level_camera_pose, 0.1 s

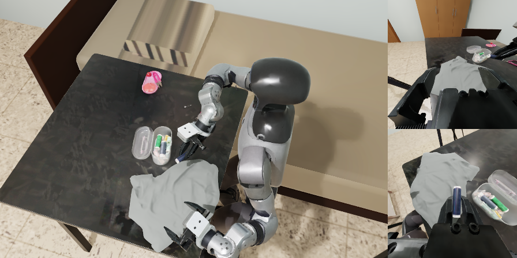R -31 950 561, -51 71 -48, -67 2 74, 16. L -45 914 345, -73 26 63, 63 -9 77, 81. Camera 1054, 0 82 57, 100 0 0
R492737390449571452433502574016 L489728336427526563563491577081

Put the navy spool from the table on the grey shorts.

R483744377453572449427501568000
